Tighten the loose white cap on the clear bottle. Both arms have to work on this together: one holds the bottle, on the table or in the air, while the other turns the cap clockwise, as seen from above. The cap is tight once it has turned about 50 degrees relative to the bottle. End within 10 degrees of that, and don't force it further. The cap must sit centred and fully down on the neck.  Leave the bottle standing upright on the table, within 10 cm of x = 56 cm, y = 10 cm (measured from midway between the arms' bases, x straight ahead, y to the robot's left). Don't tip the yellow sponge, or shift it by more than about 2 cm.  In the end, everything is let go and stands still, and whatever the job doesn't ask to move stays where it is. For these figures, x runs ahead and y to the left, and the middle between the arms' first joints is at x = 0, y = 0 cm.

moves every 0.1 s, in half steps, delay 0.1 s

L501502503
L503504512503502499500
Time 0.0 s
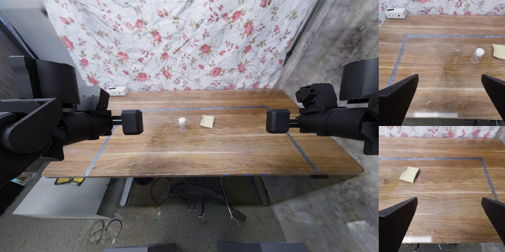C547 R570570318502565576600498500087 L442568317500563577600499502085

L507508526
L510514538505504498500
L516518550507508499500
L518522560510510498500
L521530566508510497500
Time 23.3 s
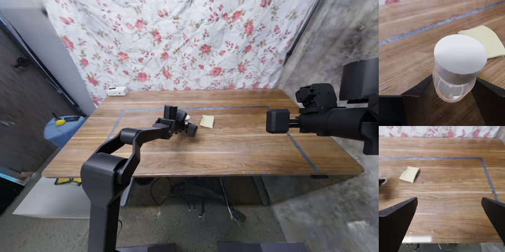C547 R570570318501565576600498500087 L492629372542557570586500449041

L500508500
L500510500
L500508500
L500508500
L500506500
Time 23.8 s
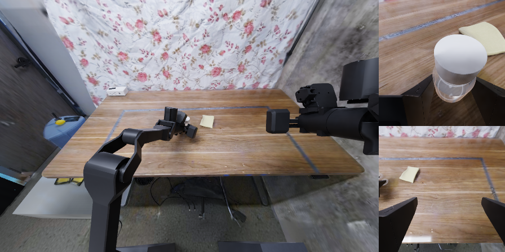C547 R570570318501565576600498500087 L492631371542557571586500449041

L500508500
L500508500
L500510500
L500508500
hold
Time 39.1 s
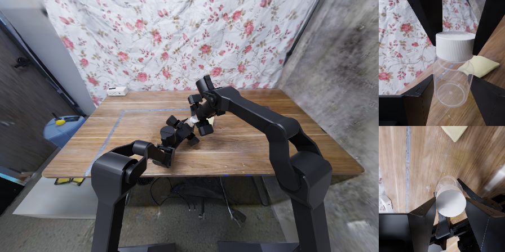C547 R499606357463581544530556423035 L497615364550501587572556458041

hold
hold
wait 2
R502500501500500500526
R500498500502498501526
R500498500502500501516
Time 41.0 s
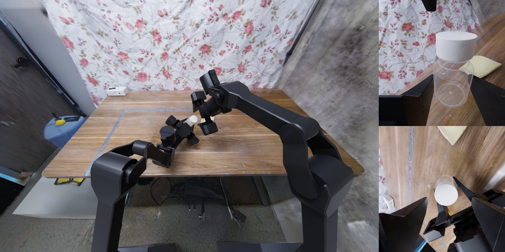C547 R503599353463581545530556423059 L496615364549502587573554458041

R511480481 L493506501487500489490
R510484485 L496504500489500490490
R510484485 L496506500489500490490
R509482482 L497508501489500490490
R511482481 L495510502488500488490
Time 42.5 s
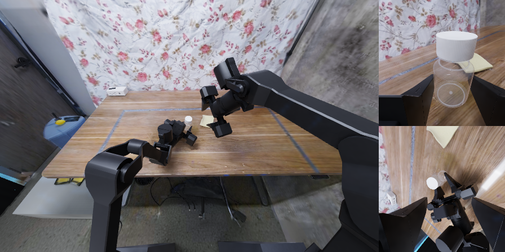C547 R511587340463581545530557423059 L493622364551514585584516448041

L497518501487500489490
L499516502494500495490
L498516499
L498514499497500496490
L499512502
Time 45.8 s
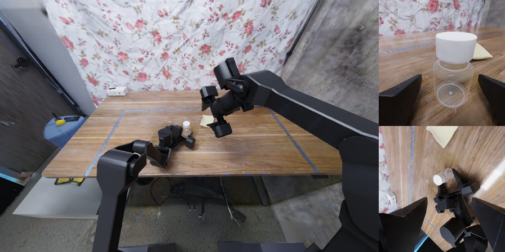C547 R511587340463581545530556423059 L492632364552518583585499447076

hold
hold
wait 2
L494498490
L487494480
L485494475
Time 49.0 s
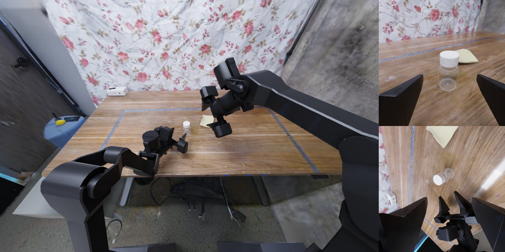C547 R511587340463581545530556423059 L483620351552518583585499447072

hold
hold
hold
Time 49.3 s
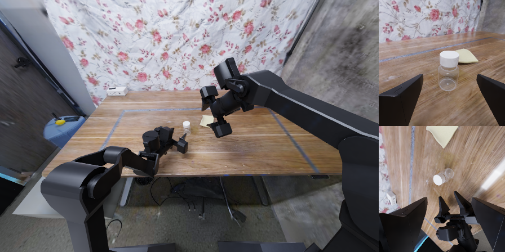C547 R511587340463581545530556423059 L483620351552518583585499447072

hold
hold
hold
hold
hold
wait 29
done
